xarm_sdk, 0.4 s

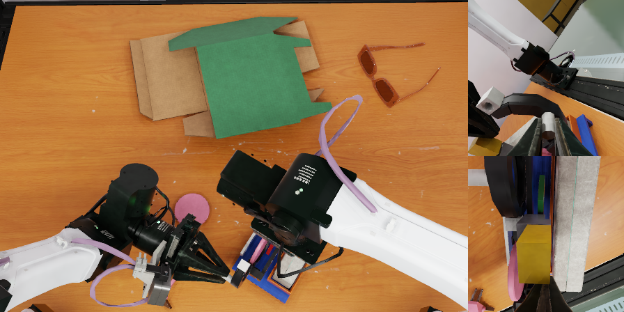R 160 -80 148, 7 -4 -100, -55 -84 0, 1. L 104 28 136, -47 -88 -8, -55 36 -75, 10. Camera -7 -6 850, 40 2 -92, 0 -100 -2
right.set_servo_cartesian([159.5, -79.6, 147.8, -179.7, -4.8, -33.2])
right.set_gripper_position(8)
left.set_servo_cartesian([104.0, 28.0, 135.8, -96.4, -40.8, 156.1])
left.set_gripper_position(91)

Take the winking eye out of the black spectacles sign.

right.set_servo_cartesian([153.7, -57.8, 145.7, -179.7, -4.8, -33.0])
right.set_gripper_position(177)
left.set_servo_cartesian([102.0, 29.7, 122.6, -98.0, -44.6, 157.7])
left.set_gripper_position(72)
